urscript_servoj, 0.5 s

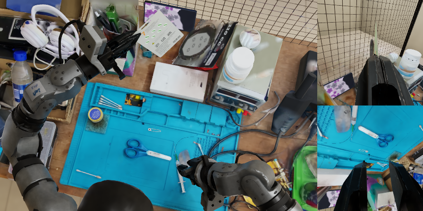R joints -68 -83 42 -30 -35 -65 30, 192 -80 146, 12 50 -86, -64 70 31, 25. L joints -66 62 -11 -6 -84 43 3, 396 94 333, 79 -62 2, -62 -78 11, 1. Camera 76 -48 1021, 26 8 -96, 28 -96 0
servoj([-1.1840, -1.4489, 0.7278, -0.5183, -0.6178, -1.1260, 0.5177]) # right
rq_move(174) # right
servoj([-1.1498, 1.0763, -0.1983, -0.0985, -1.4726, 0.7578, 0.0523]) # left
rq_move(252) # left

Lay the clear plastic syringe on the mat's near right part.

servoj([-1.4808, -1.1975, 1.1818, -0.4790, -0.1875, -0.8841, 1.1933]) # right
rq_move(172) # right
servoj([-1.3516, 1.0162, -0.2698, -0.0929, -1.6072, 0.9177, 0.6774]) # left
rq_move(255) # left
